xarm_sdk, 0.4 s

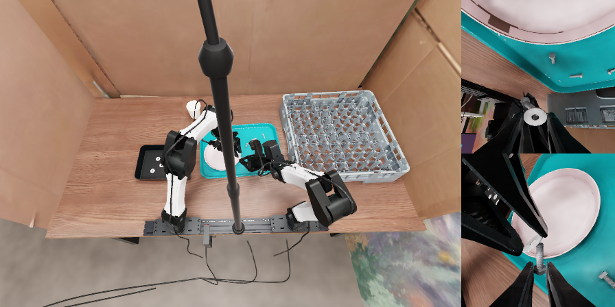R 270 -38 97, 40 73 -55, 48 -68 -56, 10. L 297 -18 120, -33 -53 -78, 87 -49 -3, 20. Camera -187 10 989, 49 0 -87, -2 -100 -2
right.set_servo_cartesian([269.7, -37.9, 97.4, -134.6, -38.3, 3.0])
right.set_gripper_position(97)
left.set_servo_cartesian([296.7, -17.7, 119.9, -177.7, 38.5, 62.1])
left.set_gripper_position(193)

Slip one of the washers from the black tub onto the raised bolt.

right.set_servo_cartesian([270.6, -36.5, 98.4, -141.4, -45.5, 13.2])
right.set_gripper_position(0)
left.set_servo_cartesian([297.3, -18.1, 120.7, -177.9, 38.5, 62.0])
left.set_gripper_position(89)
